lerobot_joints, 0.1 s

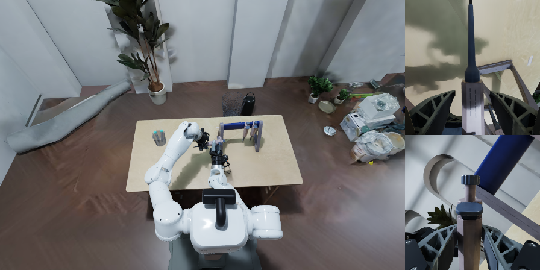R joints -85 -86 54 -88 55 -34 -13, 535 -10 200, 98 2 17, 16 -55 -82, 26. L joints 31 -67 -42 -71 -163 -28 81, 541 38 175, 16 -42 -89, 98 -3 19, 48. Camera -183 43 1381, 55 2 -83, 2 -100 -1
{"right_j1.pos": -84.6, "right_j2.pos": -86.3, "right_j3.pos": 53.5, "right_j4.pos": -87.7, "right_j5.pos": 55.5, "right_j6.pos": -34.4, "right_j7.pos": -13.1, "right_grip.pos": 34, "left_j1.pos": 30.7, "left_j2.pos": -66.9, "left_j3.pos": -42.0, "left_j4.pos": -70.9, "left_j5.pos": -163.4, "left_j6.pos": -28.1, "left_j7.pos": 80.8, "left_grip.pos": 61}

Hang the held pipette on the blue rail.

{"right_j1.pos": -84.6, "right_j2.pos": -86.3, "right_j3.pos": 53.5, "right_j4.pos": -87.7, "right_j5.pos": 55.5, "right_j6.pos": -34.4, "right_j7.pos": -13.1, "right_grip.pos": 0, "left_j1.pos": 30.3, "left_j2.pos": -66.2, "left_j3.pos": -42.2, "left_j4.pos": -71.8, "left_j5.pos": -163.5, "left_j6.pos": -28.5, "left_j7.pos": 81.7, "left_grip.pos": 63}
